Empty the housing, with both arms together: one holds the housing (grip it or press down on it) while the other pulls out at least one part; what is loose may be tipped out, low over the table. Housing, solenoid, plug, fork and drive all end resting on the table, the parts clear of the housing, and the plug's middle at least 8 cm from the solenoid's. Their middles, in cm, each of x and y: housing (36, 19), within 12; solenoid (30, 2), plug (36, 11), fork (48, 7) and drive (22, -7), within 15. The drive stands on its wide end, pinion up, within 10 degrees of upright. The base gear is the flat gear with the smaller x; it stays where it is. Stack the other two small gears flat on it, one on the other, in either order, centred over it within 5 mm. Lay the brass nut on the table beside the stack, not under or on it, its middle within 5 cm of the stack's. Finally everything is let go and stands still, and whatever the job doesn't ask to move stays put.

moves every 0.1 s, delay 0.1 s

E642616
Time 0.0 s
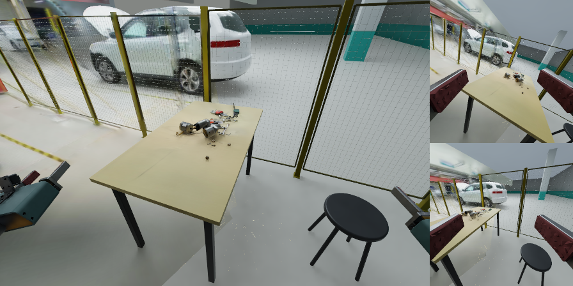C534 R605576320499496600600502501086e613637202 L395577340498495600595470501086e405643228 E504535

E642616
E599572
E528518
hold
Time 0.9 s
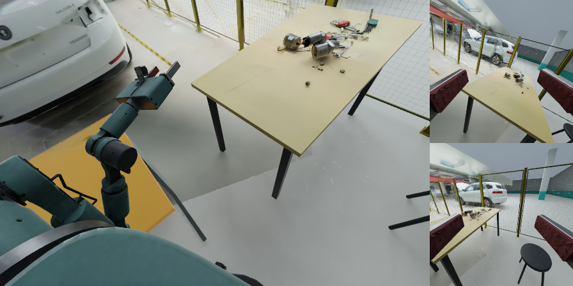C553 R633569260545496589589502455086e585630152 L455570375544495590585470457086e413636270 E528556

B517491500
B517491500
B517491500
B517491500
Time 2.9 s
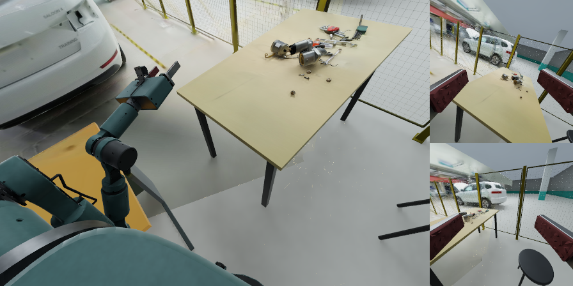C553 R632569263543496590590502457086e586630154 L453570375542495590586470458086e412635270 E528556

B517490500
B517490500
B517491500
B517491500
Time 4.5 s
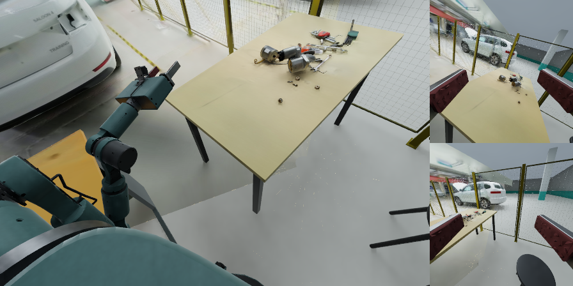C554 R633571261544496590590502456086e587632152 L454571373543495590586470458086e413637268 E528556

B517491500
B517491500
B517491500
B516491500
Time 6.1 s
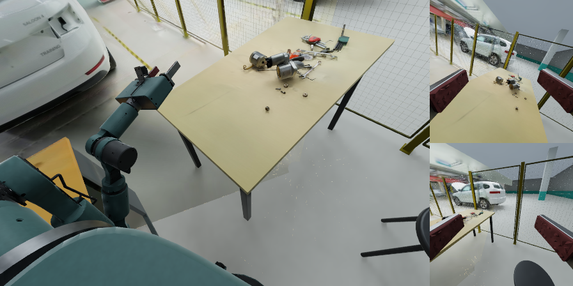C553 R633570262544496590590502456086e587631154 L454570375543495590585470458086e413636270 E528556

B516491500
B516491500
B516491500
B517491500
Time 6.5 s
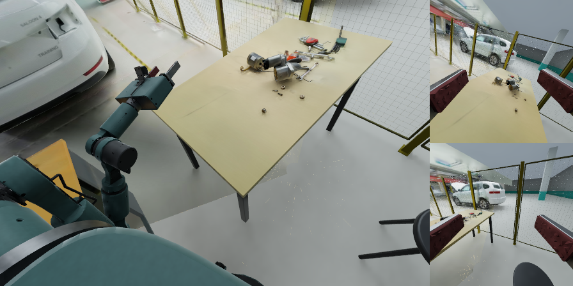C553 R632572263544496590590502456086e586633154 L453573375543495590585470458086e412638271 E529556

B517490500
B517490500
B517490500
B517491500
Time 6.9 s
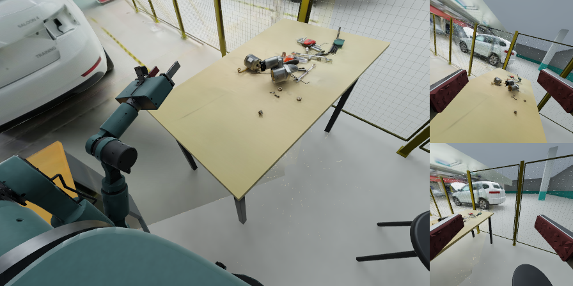C553 R632571261545496589589502455086e584632153 L455572377544495589585470456086e412637272 E529556

B517491500
B517491500
B517491500
B516490500
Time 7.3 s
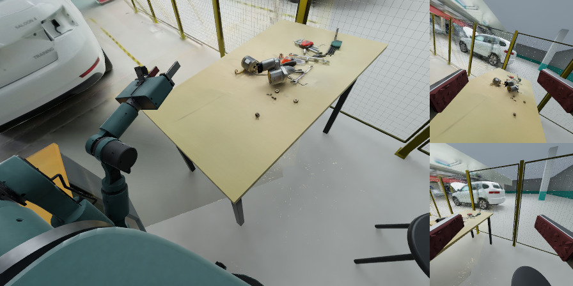C553 R632569257545496589589502455086e584630149 L455570372544495590585470456086e412635268 E529556

B516490500
B516490500
B517491500
B517491500
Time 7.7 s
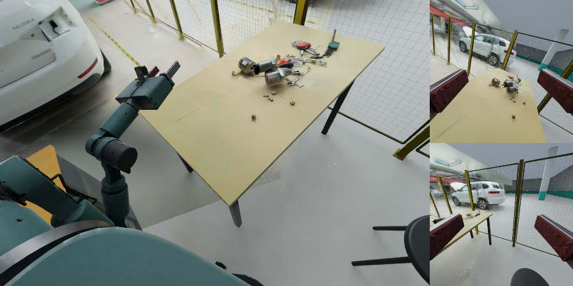C553 R632569261545496589589502455086e584630154 L455569377544495590585470456086e412635273 E529556

B517491500
B517491500
B517490500
B517490500
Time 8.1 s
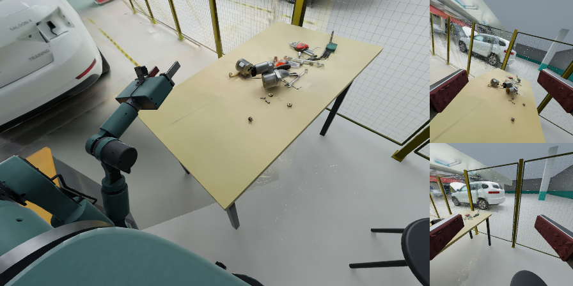C554 R631573262544496589590502456086e584633153 L453573376544495590585470457086e411639271 E529556

B517490500
B517491500
B517491500
B516491500
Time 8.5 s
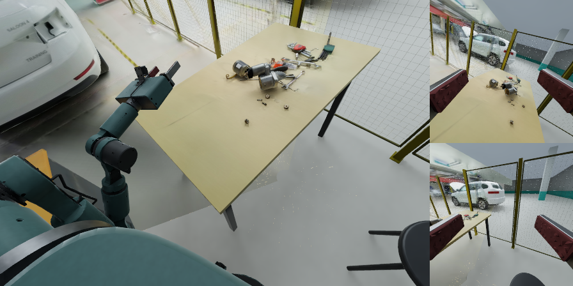C554 R635572266544496590590502456086e589633158 L456573379543495590586470458086e415639274 E529556

B516491500
B516490500
B517490500
B517490500
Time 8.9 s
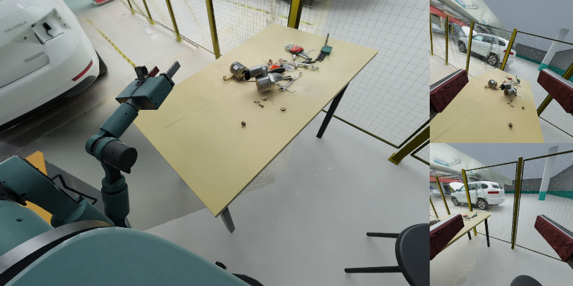C553 R634573263544496590590502456086e587634155 L455573376543495590585470457086e414639272 E529556

B517491500
B517491500
B517491500
B517491500
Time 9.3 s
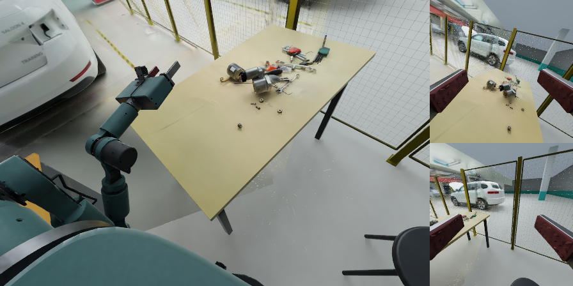C553 R632570261545496589589502455086e584631154 L455571377544495589585470456086e412636273 E529556

B517490500
B517490500
B517490500
B517491500
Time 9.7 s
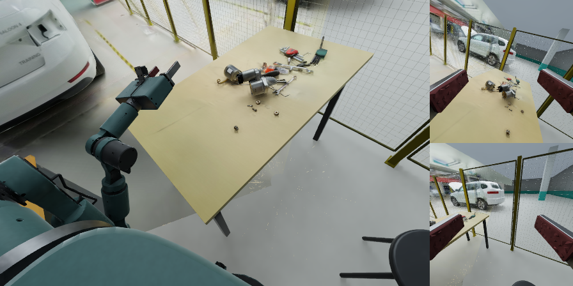C553 R631570260545496589589502455086e583631153 L454570376544495589585470456086e411636272 E529556

B517491500
B516491500
B516491500
B516491500
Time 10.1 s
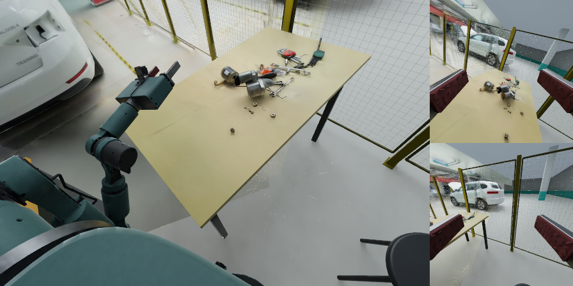C553 R632571265544496590590502457086e586632157 L453572378543495590586470458086e412637273 E529556

B517491500
B517490500
B517490500
B517490500
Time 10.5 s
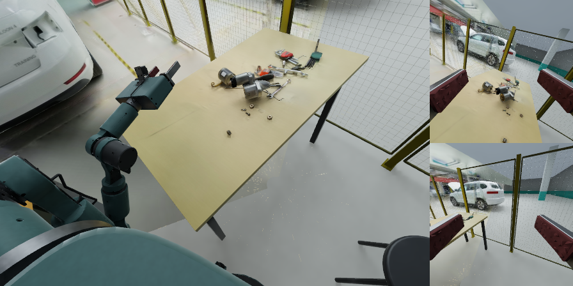C554 R630572262545496589589502455086e583633154 L453573376544495590585470457086e411639272 E529556

B517491500
B517491500
B517491500
B516491500
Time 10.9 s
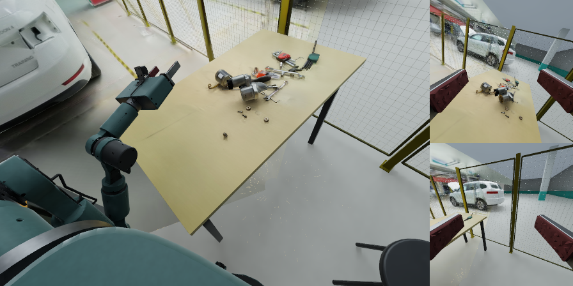C554 R630571259545496589589502455086e582632151 L452572374544495590585470457086e410637270 E529556

B516490500
B516490500
B517490500
B517491500
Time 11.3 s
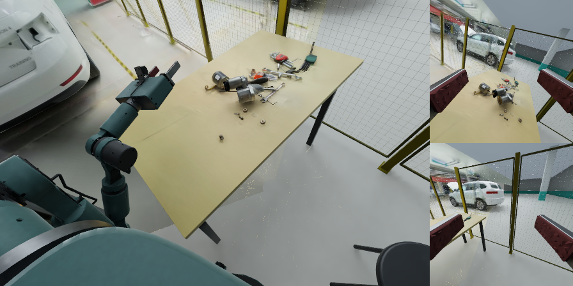C553 R630571258545496589589502455086e582632150 L452572373544495590585470457086e410637269 E529556

B517491500
B517491500
B517491500
B517490500
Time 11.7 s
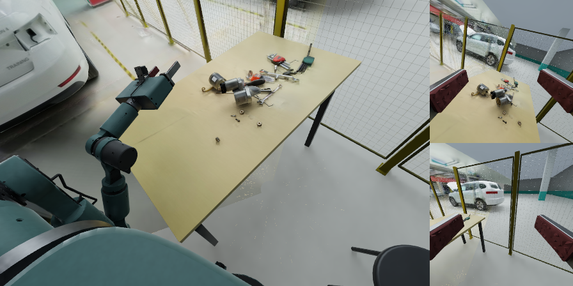C553 R633570259545496589589502455086e585631151 L456571374544495590585470456086e413636270 E529556

B517490500
B517490500
B517491500
B517491500
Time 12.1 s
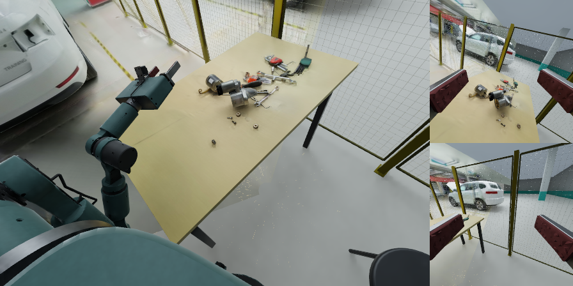C554 R633572262544496590590502456086e586633153 L454573375543495590585470457086e413638270 E529556

B516491500
B516491500
B516490500
B517490500
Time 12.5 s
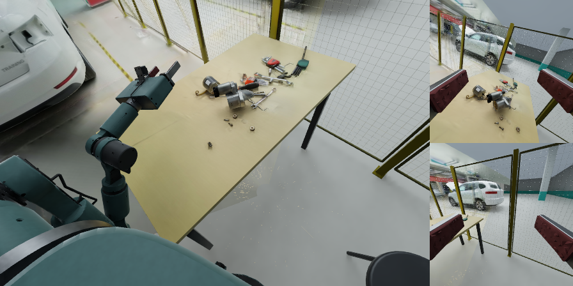C554 R635573262544496590590502456086e588634153 L456574375543495590585470457086e415639271 E529556

B517490500
B517491500
B517491500
B517491500
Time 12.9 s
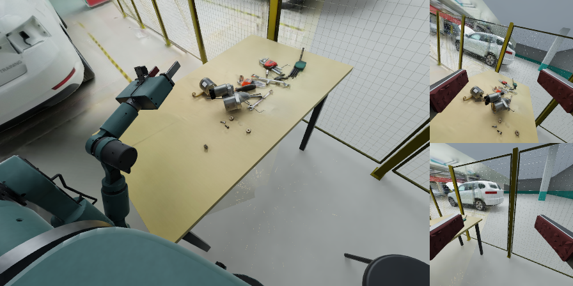C553 R630571259545496589589502455086e582632151 L453572375544495589585470456086e410638270 E529556

B517491500
B517491500
B517492504
B517494508
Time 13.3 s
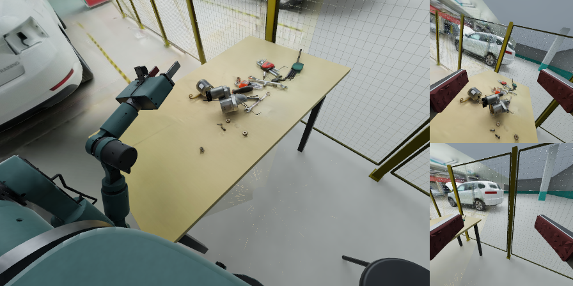C554 R634572261546496589589502454086e584632154 L458572378545495589584470455086e414638275 E529556

B518496510
B518497512
B519497512
B519497513
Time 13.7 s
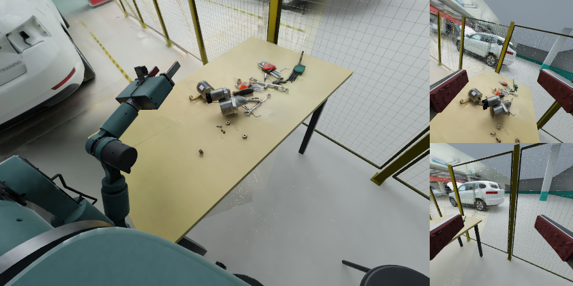C553 R628572259546496589589502454086e580633152 L452573376545495589585470456086e408638272 E529556

B519497513
B519497513
B518497513
B518497513
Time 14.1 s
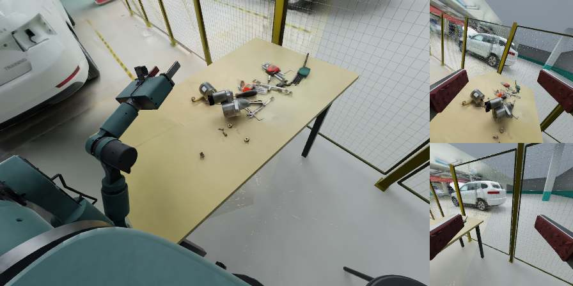C553 R631568265544496590590502456086e585629156 L453569378543495590585470457086e411634273 E529556

B518497513
B518497513
B519497513
B519497513
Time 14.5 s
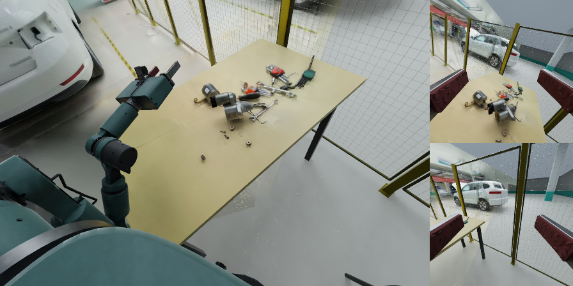C554 R632571259545496589589502455086e584632151 L455572375544495590585470456086e412638270 E529556

B519497513
B519497513
B518497513
B518497513
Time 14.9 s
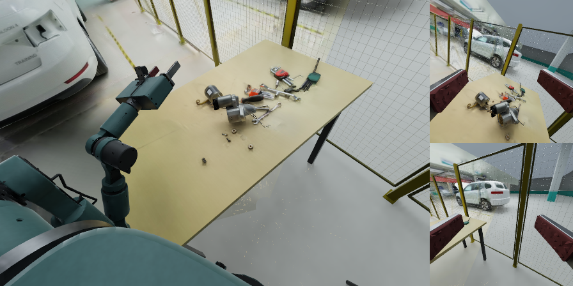C554 R630571265544496590590502456086e583632157 L452572379544495590585470457086e410637274 E529556

B518497513
B518497513
B519497513
B519497513
